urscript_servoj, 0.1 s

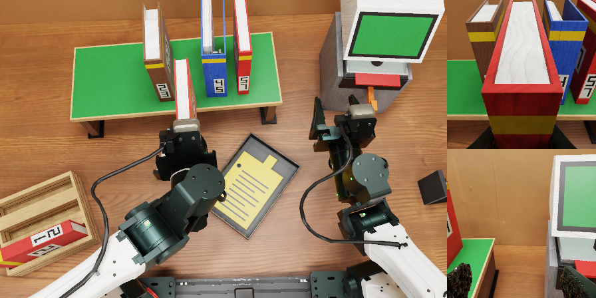R joints 16 60 17 42 13 0, 344 -193 253, 100 5 -1, 5 -100 1, 66. L joints -52 60 41 -8 -52 -21, 289 96 278, 96 5 -28, 5 -100 0, 26. Camera 16 22 931, 34 1 -94, -3 -100 -2
servoj([0.2804, 1.0540, 0.3008, 0.7408, 0.2238, -0.0074]) # right
rq_move(81) # right
servoj([-0.9037, 1.0514, 0.7240, -0.1372, -0.9005, -0.3668]) # left
rq_move(187) # left

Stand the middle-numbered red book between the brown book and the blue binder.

rq_move(82) # right
servoj([-0.8297, 1.1049, 0.7679, -0.0596, -0.7924, -0.3006]) # left
rq_move(255) # left
